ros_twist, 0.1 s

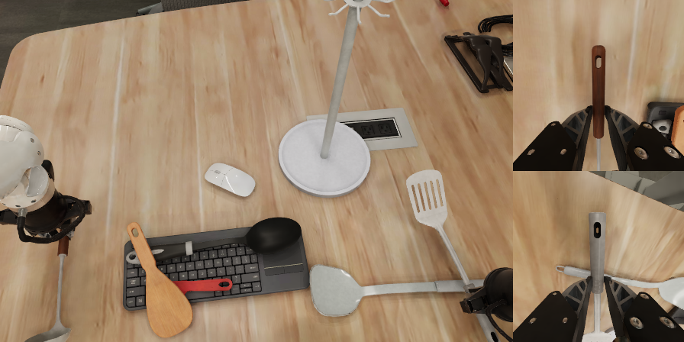R 267 -391 64, 26 5 -96, -12 99 2, 19. L 477 330 63, 0 1 -100, 1 -100 -1, 18. Camera 95 16 800, 54 -8 -84, -14 -99 0

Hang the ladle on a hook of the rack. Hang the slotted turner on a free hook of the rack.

right_twist: {linear: {x: -0.002, y: -0.001, z: 0.027}, angular: {x: 0.00, y: 0.00, z: 0.00}}
right_gripper: {position: 0.000}
left_twist: {linear: {x: 0.000, y: 0.000, z: 0.000}, angular: {x: 0.00, y: 0.00, z: 0.00}}
left_gripper: {position: 0.000}
